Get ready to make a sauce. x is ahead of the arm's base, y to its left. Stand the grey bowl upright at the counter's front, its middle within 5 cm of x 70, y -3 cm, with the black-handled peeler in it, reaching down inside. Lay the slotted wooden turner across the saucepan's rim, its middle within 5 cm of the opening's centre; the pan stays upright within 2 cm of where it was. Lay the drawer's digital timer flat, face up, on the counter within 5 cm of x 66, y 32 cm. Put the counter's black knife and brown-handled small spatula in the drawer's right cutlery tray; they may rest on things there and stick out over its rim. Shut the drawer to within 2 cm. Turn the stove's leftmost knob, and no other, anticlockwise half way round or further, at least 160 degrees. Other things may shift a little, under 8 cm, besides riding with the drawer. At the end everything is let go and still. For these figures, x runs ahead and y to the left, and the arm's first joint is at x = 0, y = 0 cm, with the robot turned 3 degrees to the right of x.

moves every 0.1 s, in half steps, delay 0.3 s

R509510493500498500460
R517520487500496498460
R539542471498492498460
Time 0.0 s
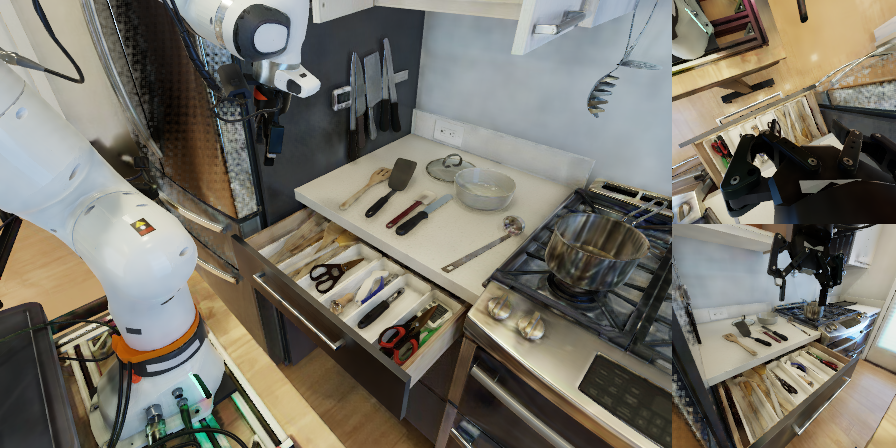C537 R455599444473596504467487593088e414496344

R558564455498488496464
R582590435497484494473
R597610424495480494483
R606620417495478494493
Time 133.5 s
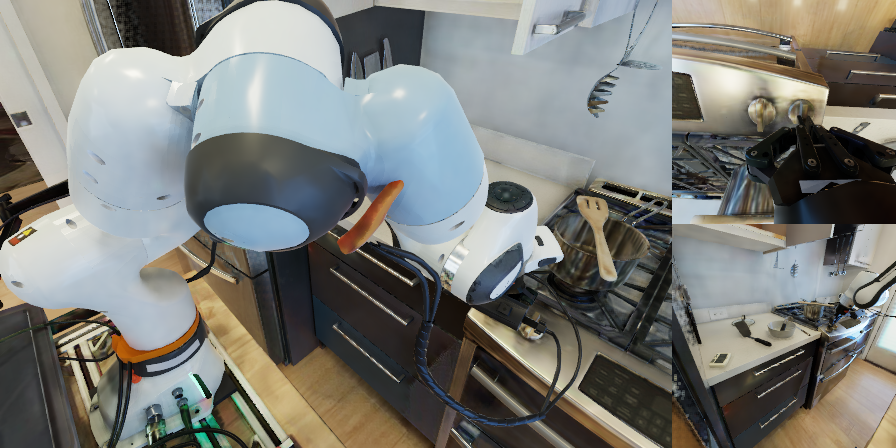C537 R581657384528592526427502569010e486529321

R487500485
R487500485
R487500485
R487500485498500502524
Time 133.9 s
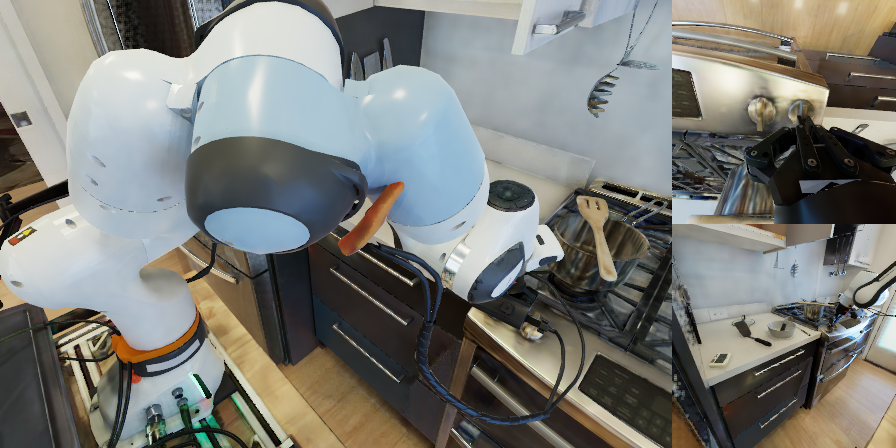C537 R581657384527593526426502567010e486529320

R487500485498500502525
R487500485498500502524
R493494491500500500515
R498490500500500498506
R499490506
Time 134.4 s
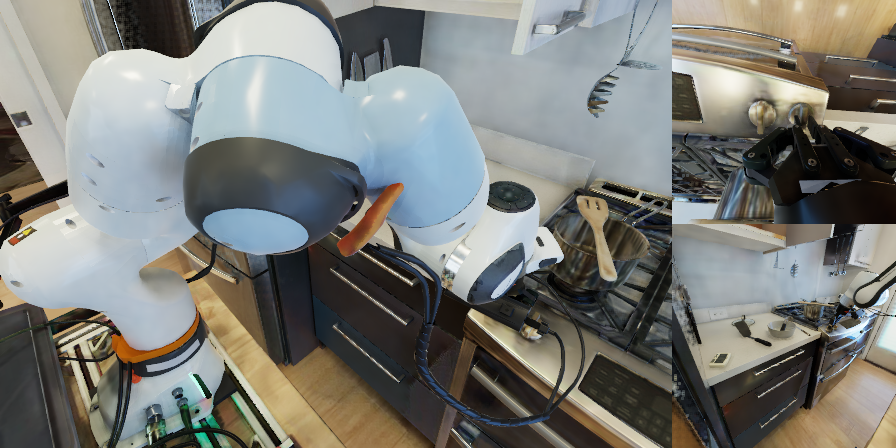C537 R580658382526593525426502567024e486529320

R501492506
R502494504
R502494500
R502496500
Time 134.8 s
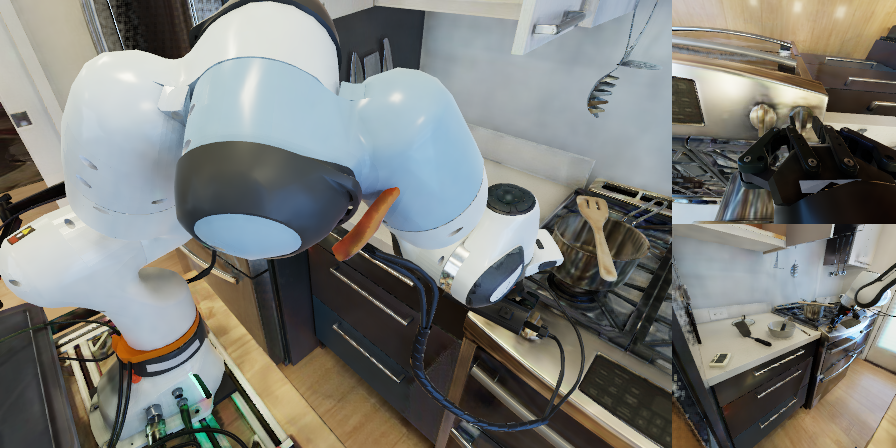C537 R579657382525593526426502567034e485529319

hold
hold
R498488498
R495474494
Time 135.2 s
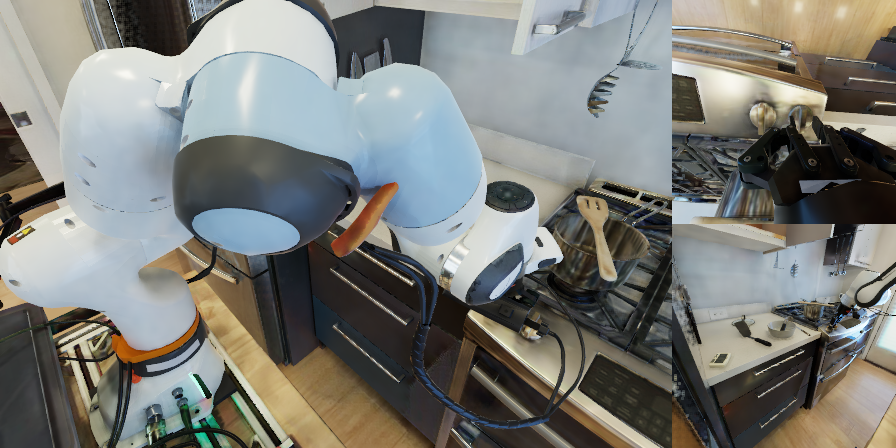C537 R579657382526593525426502567034e485528319

R487450487
R480426480
R472414472
R465414465
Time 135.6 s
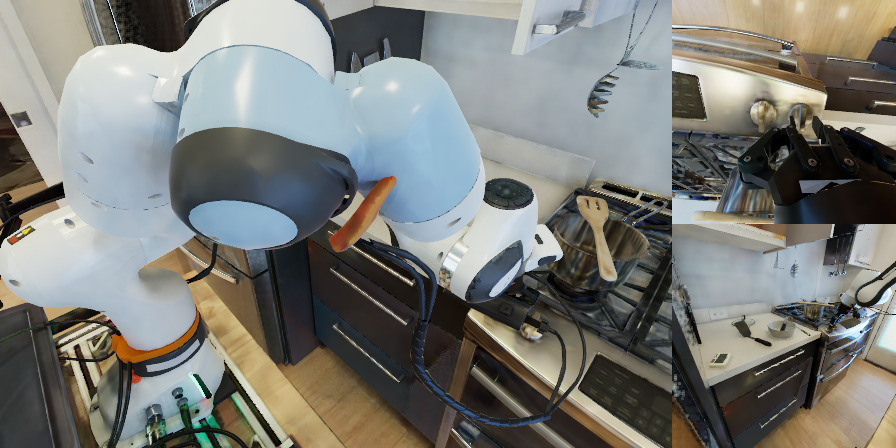C537 R579655382527593525426503567034e483527319

R467430467
R472448474
R479470484
R489482491
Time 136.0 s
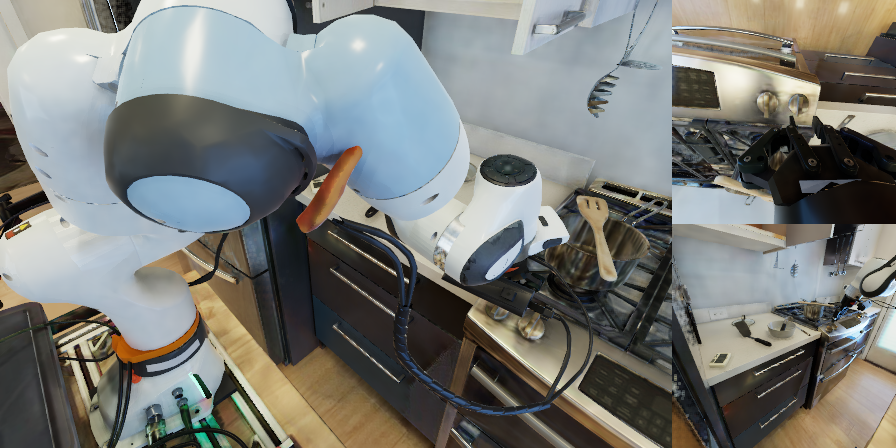C537 R577643379528592526427504568034e476521317

R494488496
R498490496
R503490494
R503488492
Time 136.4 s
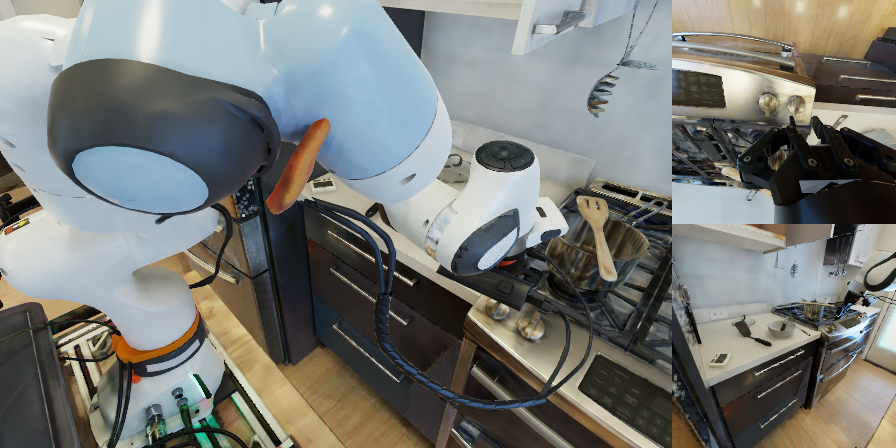C537 R574639377528593524427504568034e472517316

R505490492
R504492494
R504496498
R504498500
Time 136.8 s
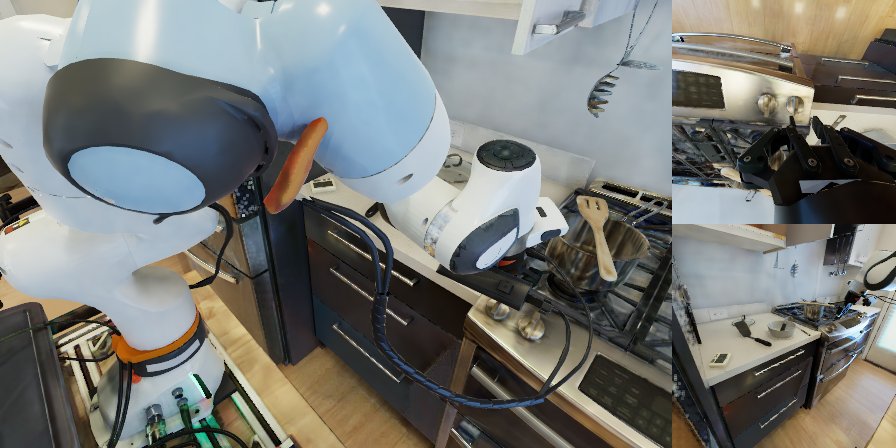C537 R574639377527593525426503568034e471517316

R504498502
R504498502
R504500500
hold
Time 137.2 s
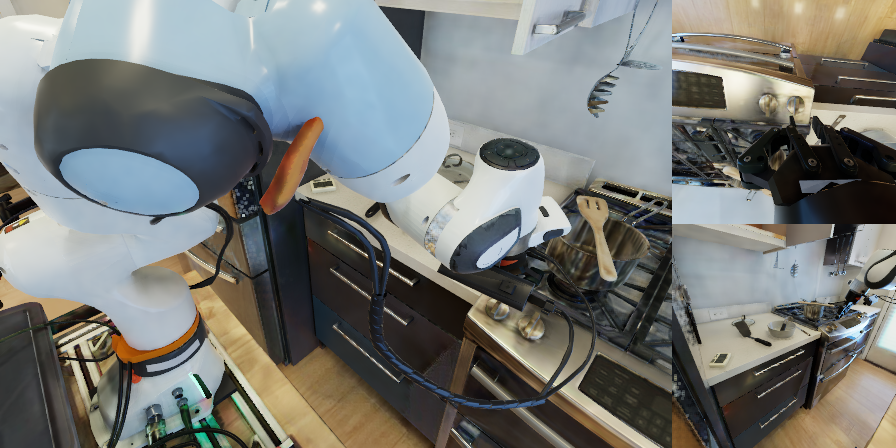C537 R574638377526593525426503567034e470517315

hold
hold
hold
hold
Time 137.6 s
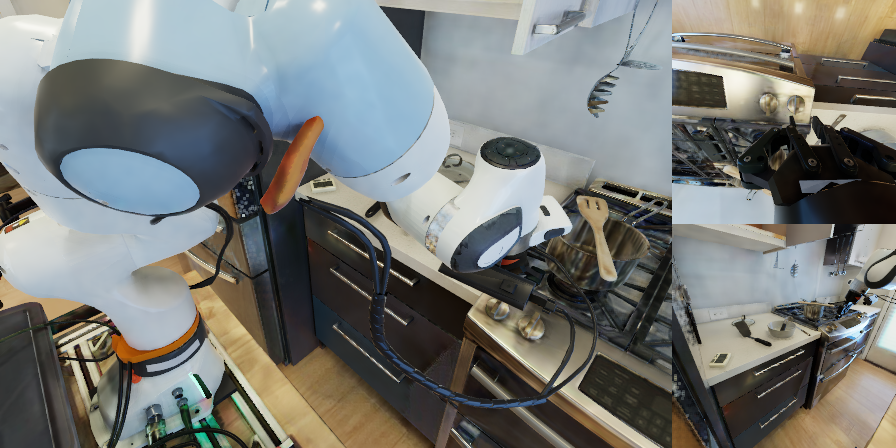C537 R574638377526593525426503567034e470517316

hold
hold
hold
hold
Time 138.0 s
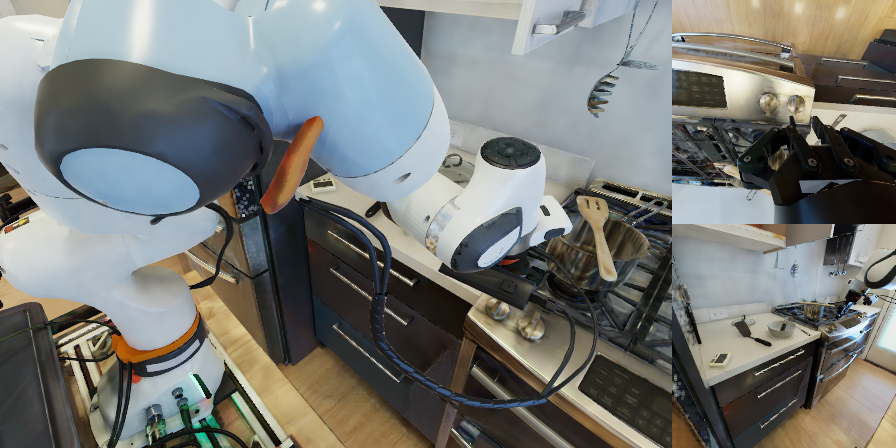C537 R574638377526593525426503567034e470517316

hold
hold
hold
hold
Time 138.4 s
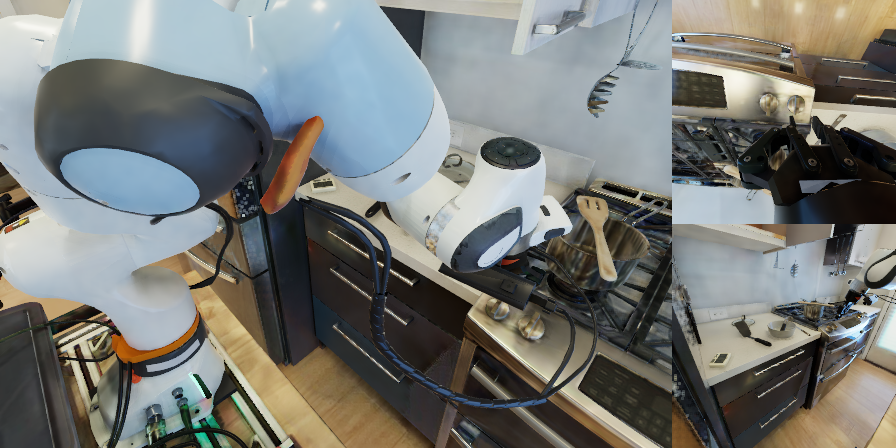C537 R574638377526593525426503567034e470517316

done
